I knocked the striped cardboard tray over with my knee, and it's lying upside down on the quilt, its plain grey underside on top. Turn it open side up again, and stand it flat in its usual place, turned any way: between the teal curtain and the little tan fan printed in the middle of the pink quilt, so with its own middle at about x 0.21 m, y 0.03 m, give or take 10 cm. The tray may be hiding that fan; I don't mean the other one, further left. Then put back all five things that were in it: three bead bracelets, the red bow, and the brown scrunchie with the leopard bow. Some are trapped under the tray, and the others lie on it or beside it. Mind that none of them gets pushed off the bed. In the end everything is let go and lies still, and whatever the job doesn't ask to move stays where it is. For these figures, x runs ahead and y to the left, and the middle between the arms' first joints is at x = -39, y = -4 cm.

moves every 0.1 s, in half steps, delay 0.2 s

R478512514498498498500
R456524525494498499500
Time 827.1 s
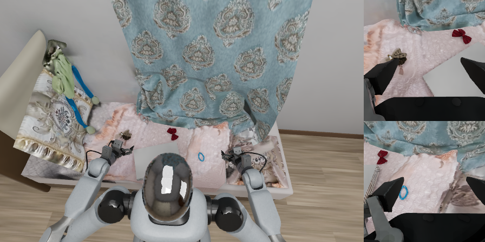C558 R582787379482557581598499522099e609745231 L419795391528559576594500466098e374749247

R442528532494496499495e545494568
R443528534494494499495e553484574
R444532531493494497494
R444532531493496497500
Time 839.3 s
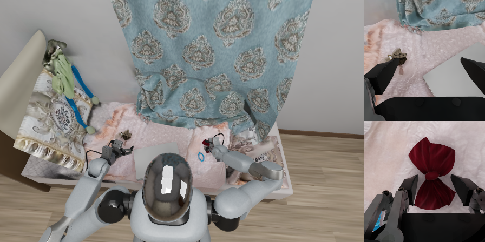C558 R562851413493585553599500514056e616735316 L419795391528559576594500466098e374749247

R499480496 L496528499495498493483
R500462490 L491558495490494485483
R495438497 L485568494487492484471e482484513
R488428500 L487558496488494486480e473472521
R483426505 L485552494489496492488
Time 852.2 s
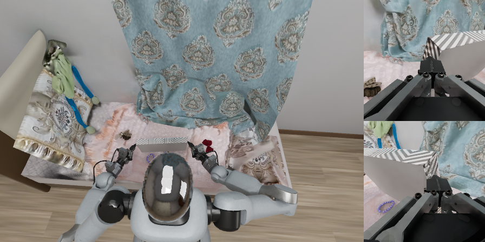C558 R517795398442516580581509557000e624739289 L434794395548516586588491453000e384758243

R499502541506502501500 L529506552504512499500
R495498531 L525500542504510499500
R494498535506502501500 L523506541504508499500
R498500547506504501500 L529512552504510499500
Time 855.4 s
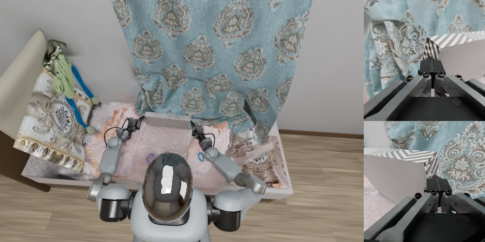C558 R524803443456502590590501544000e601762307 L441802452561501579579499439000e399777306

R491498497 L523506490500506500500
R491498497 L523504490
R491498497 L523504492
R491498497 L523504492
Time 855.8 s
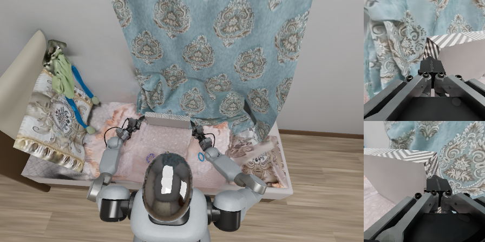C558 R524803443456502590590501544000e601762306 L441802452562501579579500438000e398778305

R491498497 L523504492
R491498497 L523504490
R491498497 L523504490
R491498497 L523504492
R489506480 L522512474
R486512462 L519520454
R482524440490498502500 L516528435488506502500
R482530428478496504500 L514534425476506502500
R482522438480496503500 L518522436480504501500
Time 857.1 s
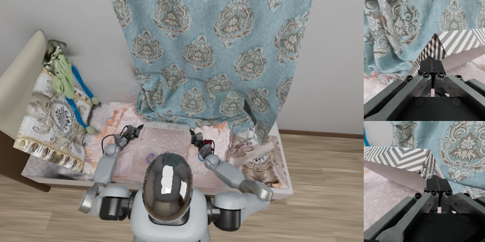C558 R522813425456518588590511543000e607761296 L439813434562518576579489439000e391776290

R485542448476496504500 L517544443476504502500
R484536454480496503500 L518538450480504501500
R484542464478498504500 L518542461480504499500
R485556468472498505500 L518554463474504500500
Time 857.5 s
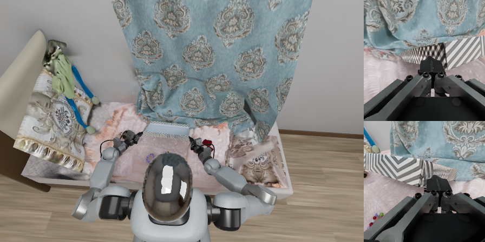C558 R521821416455530584589519541000e609760292 L438821425561531573579481442000e387774284

R486536478482496503500 L520540472482506499500
R489538484482496503500 L521542478480506499500
R489556484472498505500e486514500 L519558479472504501500
R488562488468498505500e481518505 L519564479468504501500
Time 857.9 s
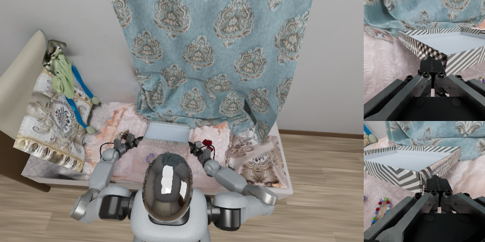C558 R521831411454543578589527537000e609760292 L438831421561543567579473445000e386773284

R488558490469500507500 L519562481467504499500
R491546493485500505500 L522550486481504497500
R494534499 L522542488495504497500
R493530495 L522536484
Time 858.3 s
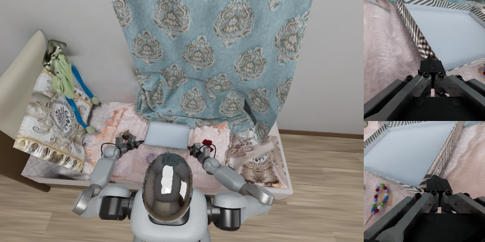C558 R520844409453556568588536531000e606763293 L437843419560556557580465451000e387773289

R491524493 L522528484
R497510496 L509512490
R505504495 L495506493
R517500493 L485504494
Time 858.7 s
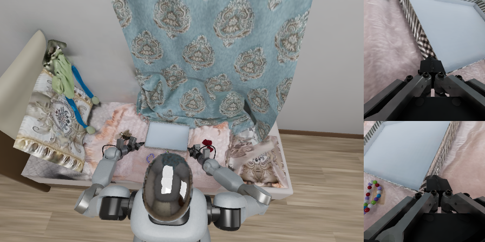C558 R520848409453555569588536531000e605764293 L437848418560556557580465451000e388774290

R532500495 L477502498
R540472499 L472470503
R539444502 L474440504
R525454506 L487452506
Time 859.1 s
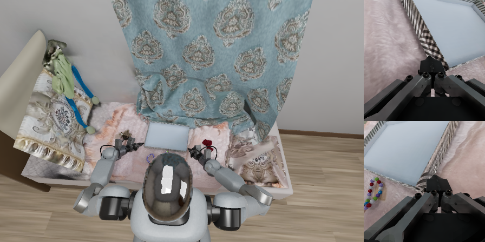C558 R523847406452556567587537532000e607762292 L433848417561557555579463450000e387773291

R513482506 L502484500
R509500503 L507502495
R511502502 L505502495
R511500502 L506500497
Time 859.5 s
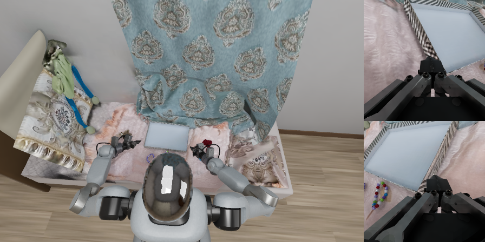C558 R525841407451555568587537532000e610759291 L431841418561556556579464450000e384771290

R511502502 L506500497
R512502502 L506500497
R512502502 L506500497
R512502502 L504500497
R512502502
R513504504
R515504504
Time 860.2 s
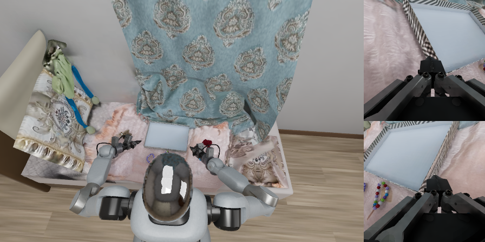C558 R524840407451555568587537532000e610759291 L431841418561556556579464450000e384771290

R511502502
R511502502
R511502502
R509502503
R519468503497502494514 L490466504499502504514
R529436501495502493507 L481432507499506508508
R546442509493504485515 L458440525503514516523
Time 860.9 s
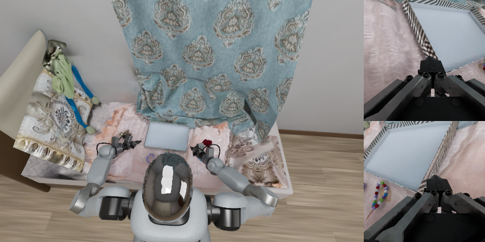C558 R526840406453558567588537531001e612758291 L431841416561558554578463450001e383769291

R560476506491506479510 L446476529502520524517
R565496504488506478520 L432504529499520529531
R572500505488508476515 L430510528498520527522e476454563
R570496507488508476521e507488505 L428506530500520526532e482456564
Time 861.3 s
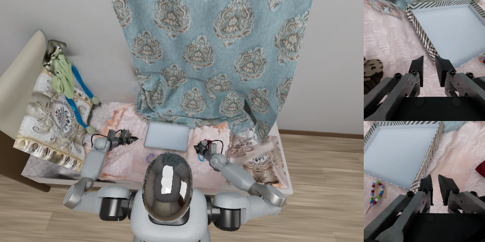C558 R536834406463568563593527525019e616752291 L422834421558567546576476439029e377762298

R570496505488506478515 L426508528499520529522
R564496508491506479521 L433506527498518525532
R558498507491506481515 L443502525499514520522
R545498505494506487509 L453504520501512516514
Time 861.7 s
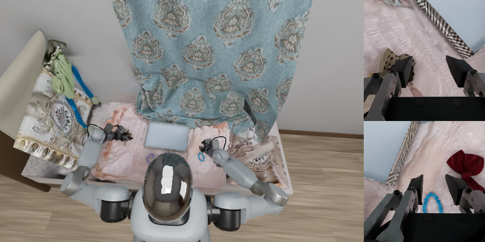C558 R550835406478579558597513519044e617750292 L409835426551577537568489428065e375755309

R530496507497504492500e511476518 L474502512500506510500
R525498504497502492514e512472522 L477502510499504508520
R531500505496502490513 L479502509499506508519
R531502501496504490509 L478498512501506508514
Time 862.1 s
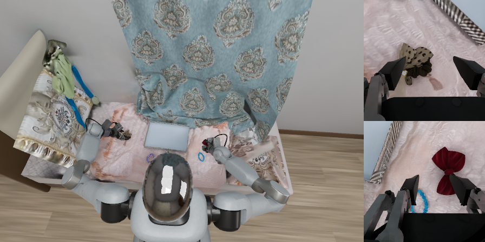C558 R555835406485582555598507517056e618747295 L402836428546582533564495423084e375752316

R527502504497504492500 L481498509501506506500
R521500503497502494500e509476517 L483500509499504506500
R521500505499502494500e509472521 L483500509499504506500
R527500504499502492500 L485500508501504506500
